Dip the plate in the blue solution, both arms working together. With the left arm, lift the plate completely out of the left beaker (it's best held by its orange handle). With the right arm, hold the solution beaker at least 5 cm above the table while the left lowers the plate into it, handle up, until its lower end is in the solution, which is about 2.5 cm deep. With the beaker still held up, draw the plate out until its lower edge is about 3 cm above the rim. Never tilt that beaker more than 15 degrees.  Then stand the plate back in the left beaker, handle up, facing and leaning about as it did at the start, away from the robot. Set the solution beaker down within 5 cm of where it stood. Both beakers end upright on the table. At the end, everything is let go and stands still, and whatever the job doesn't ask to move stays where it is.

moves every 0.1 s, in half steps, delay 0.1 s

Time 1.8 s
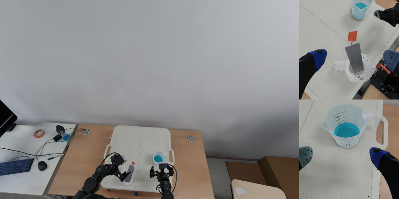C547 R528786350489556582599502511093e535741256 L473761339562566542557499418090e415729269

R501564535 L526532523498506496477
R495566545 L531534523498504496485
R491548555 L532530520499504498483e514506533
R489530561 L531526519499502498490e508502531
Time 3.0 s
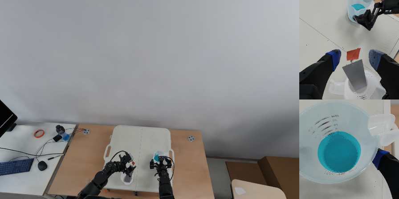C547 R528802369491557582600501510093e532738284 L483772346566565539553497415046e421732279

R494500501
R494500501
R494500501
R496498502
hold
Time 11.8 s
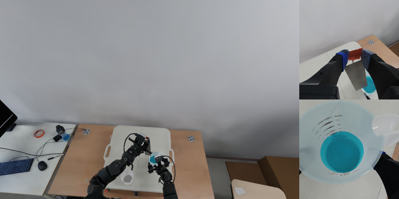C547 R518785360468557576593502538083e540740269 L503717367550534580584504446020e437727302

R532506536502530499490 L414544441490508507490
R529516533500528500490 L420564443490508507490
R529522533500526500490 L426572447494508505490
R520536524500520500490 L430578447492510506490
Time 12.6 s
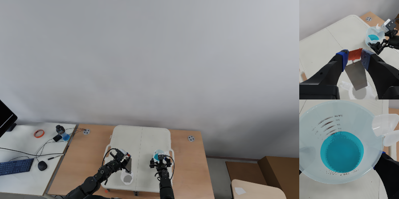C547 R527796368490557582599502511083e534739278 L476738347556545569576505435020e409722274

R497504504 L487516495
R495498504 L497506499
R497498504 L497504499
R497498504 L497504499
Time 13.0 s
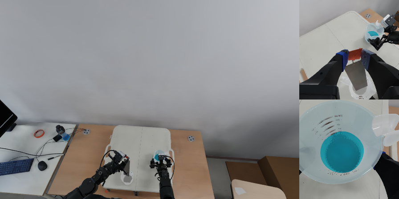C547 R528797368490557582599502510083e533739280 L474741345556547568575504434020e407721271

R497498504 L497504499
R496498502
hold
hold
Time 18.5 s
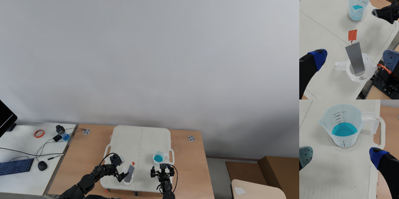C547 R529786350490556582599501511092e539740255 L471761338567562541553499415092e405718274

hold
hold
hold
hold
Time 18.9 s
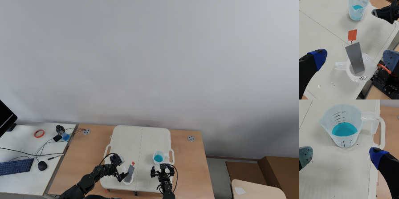C547 R529786350490556582599501511092e539740255 L471761338567562541553499415092e405718273

hold
hold
hold
hold
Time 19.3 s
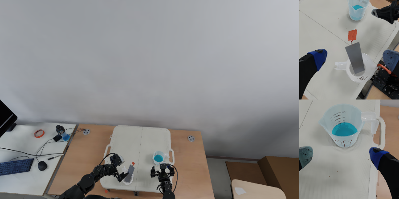C547 R529786350490556582599501511092e539740255 L471761338567562541553499415092e405718273

done
